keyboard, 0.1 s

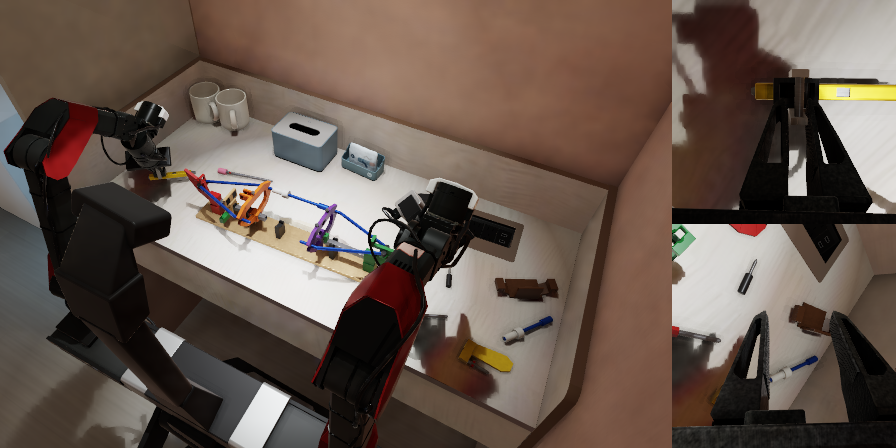R 203 653 543, 34 70 63, 75 -60 27, 36. L -460 796 908, -11 87 48, 98 2 19, 9. Camera 854, 0 74 67, 100 0 0

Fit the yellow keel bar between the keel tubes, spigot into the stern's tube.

L> d13 r16 s2 i1 e2 l1 x9
